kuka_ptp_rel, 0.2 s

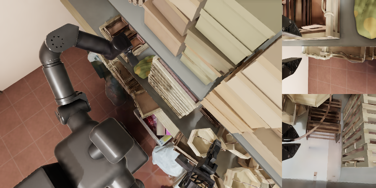R joints 72 -62 -79 -152 7 20 26, 443 -319 686, 93 20 -32, 30 11 95, 8. L joints 21 134 11 -120 24 43 -63, 409 463 538, 0 44 -90, -100 -1 0, 46. Camera 156 -89 1531, 18 22 -96, 78 -63 0

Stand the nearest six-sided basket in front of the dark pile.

R: PTP_REL {A1 0.31, A2 -2.06, A3 0.93, A4 0.19, A5 0.49, A6 0.99, A7 -1.02}
R: GRIP(0.0)
L: GRIP(46.0)
